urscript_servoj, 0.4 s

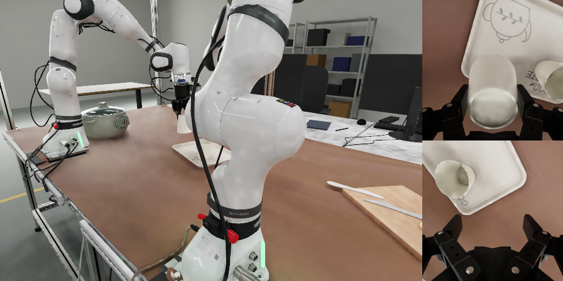R joints 0 14 41 -121 -1 133 -3, 421 -134 175, -8 12 -99, 69 -71 -14, 88. L joints -20 12 -27 -124 6 138 -57, 391 112 162, 1 -6 -100, 11 -99 6, 61. Camera -379 -819 469, 68 66 -33, 70 -72 0
servoj([-0.0004, 0.2507, 0.7136, -2.1056, -0.0212, 2.3149, -0.0551]) # right
rq_move(1) # right
servoj([-0.3573, 0.2178, -0.4772, -2.1701, 0.1064, 2.4061, -0.9987]) # left
rq_move(78) # left

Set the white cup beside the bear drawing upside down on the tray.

servoj([0.0907, 0.2424, 0.6761, -2.1471, -0.1995, 2.3243, 0.0886]) # right
rq_move(0) # right
servoj([-0.4294, 0.3996, -0.4108, -2.0882, 0.2441, 2.4379, -1.0955]) # left
rq_move(194) # left
